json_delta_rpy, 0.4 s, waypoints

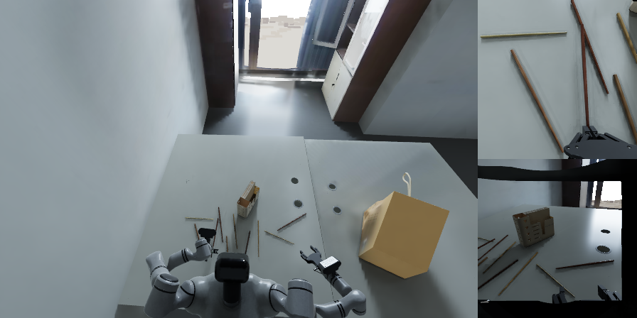R 246 -398 156, 75 36 -55, 42 -91 -2, 62. L 256 150 37, 20 -2 -98, -8 -100 0, 4. Camera -64 -30 1349, 63 2 -78, 3 -100 0

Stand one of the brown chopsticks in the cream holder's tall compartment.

{"left": {"position": {"x": 56.1, "y": -20.5, "z": 25.2}, "rotation": {"roll": -8.4, "pitch": 0.1, "yaw": 18.4}, "grip": 0.00}}
